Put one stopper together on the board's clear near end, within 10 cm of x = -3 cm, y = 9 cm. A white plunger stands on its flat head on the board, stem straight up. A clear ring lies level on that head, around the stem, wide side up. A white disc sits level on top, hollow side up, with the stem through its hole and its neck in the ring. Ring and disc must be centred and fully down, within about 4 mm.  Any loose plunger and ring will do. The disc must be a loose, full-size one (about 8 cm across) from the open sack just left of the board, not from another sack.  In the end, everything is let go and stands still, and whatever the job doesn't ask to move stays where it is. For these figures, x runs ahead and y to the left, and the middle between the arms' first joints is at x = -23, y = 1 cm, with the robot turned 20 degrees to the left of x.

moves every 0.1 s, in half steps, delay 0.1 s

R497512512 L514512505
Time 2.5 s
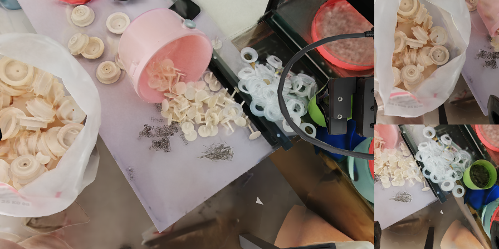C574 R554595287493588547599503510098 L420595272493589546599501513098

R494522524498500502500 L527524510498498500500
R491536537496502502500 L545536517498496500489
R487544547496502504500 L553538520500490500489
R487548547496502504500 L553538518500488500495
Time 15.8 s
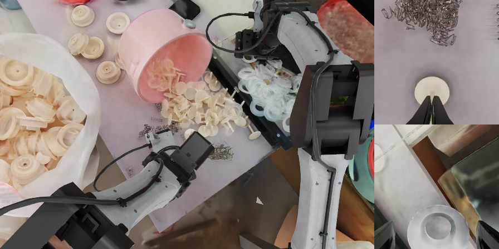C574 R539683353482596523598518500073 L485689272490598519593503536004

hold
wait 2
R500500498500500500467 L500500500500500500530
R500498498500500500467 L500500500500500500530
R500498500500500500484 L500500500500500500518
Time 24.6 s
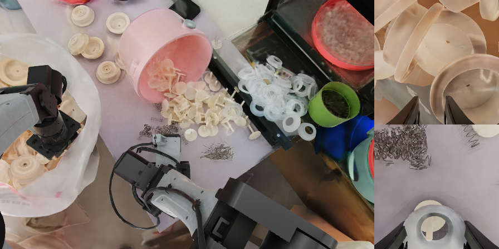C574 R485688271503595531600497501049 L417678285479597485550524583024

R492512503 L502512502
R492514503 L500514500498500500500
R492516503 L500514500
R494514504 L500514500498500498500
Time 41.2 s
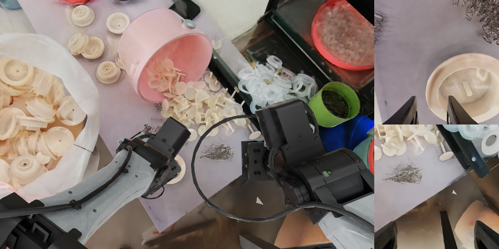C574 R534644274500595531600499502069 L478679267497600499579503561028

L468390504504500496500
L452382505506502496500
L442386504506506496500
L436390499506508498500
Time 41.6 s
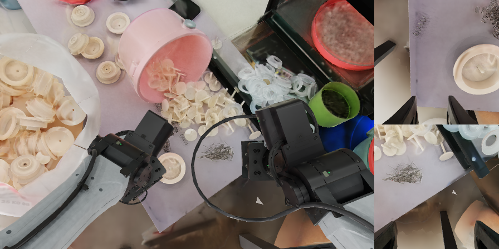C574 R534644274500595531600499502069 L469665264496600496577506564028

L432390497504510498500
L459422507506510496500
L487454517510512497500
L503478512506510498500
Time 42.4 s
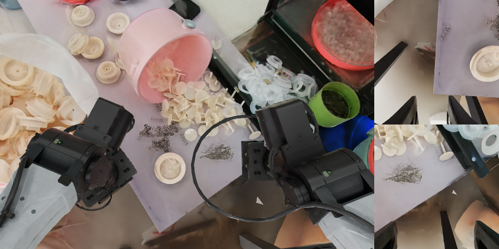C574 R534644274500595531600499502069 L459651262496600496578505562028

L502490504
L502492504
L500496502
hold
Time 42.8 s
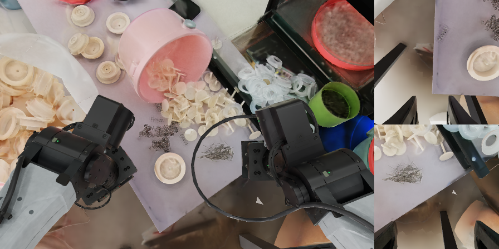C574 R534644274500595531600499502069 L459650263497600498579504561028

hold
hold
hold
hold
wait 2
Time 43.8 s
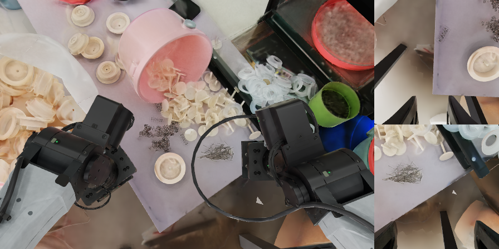C574 R534644274500595531600499502069 L459650263496600498579504561028

hold
hold
hold
hold
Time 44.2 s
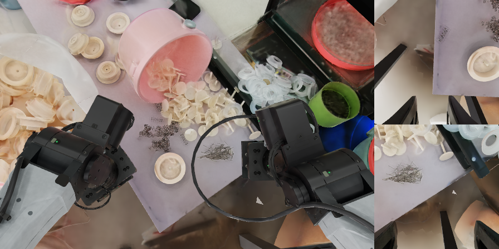C574 R534644274500595531600499502069 L459650263496600498579504561028

done
